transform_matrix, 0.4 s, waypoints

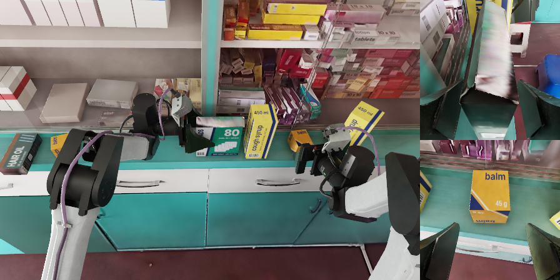R 467 -317 941, 95 15 -26, 16 -99 0, 86. L 504 -15 987, 2 -100 0, -100 -2 -1, 68. Camera -8 14 1591, 63 -4 -78, -2 -100 3
right matrix: 0.257 0.157 0.954 0.467 0.044 -0.988 0.151 -0.317 0.965 0.003 -0.261 0.941; gripper: 0.086
left matrix: -0.009 -1.000 0.024 0.504 0.002 -0.024 -1.000 -0.015 1.000 -0.009 0.002 0.987; gripper: 0.068

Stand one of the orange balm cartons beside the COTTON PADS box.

right matrix: 0.265 0.162 0.950 0.490 0.042 -0.987 0.156 -0.313 0.963 -0.001 -0.269 0.932; gripper: 0.087
left matrix: -0.118 -0.993 0.022 0.495 0.027 -0.026 -0.999 -0.014 0.993 -0.118 0.030 1.063; gripper: 0.069
